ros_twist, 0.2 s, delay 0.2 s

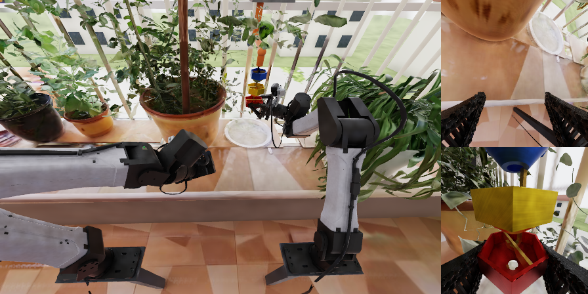R 540 -179 204, 49 87 10, 87 -49 0, 72. L 243 43 134, 62 -28 -73, 3 -92 39, 90. Camera -89 -15 568, 70 -2 -72, -2 -100 1

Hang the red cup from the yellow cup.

right_twist: {linear: {x: -0.008, y: -0.001, z: 0.014}, angular: {x: 0.00, y: -0.02, z: 0.01}}
right_gripper: {position: 0.094}
left_twist: {linear: {x: 0.000, y: 0.000, z: 0.000}, angular: {x: 0.00, y: 0.00, z: 0.00}}
left_gripper: {position: 0.090}
